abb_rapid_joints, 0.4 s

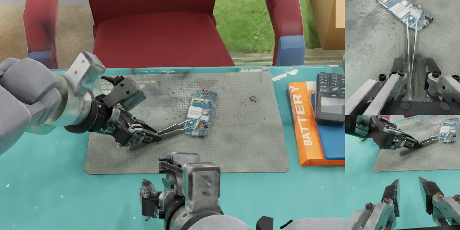R joints 23 56 -74 107 113 6 56, 605 17 61, 79 26 -55, 21 -96 -16, 30. L joints 145 77 -75 -44 -100 7 36, 746 19 15, 36 -62 -70, -86 -50 0, 18. Camera -1 1 844, 69 -1 -72, -1 -100 0
T_ROB_R: MoveAbsJ [23.3,55.9,-74.3,107.4,112.9,6.3,55.8], vmax, fine, tool0;
T_ROB_R: g_MoveTo 30.0;
T_ROB_L: MoveAbsJ [145.5,76.5,-74.5,-44.4,-99.8,7.3,36.3], vmax, fine, tool0;
T_ROB_L: g_MoveTo 17.6;

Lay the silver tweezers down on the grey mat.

T_ROB_R: g_MoveTo 29.9;
T_ROB_L: g_MoveTo 6.5;
